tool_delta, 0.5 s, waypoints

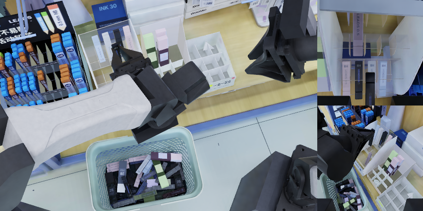R 166 551 296, -79 58 21, 26 1 97, 27. L -83 620 363, -40 56 73, -88 -3 -46, 10. Camera 775, 0 93 37, 100 0 0

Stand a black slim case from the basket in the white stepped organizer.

R500500500500500500501 L498503499498497500494
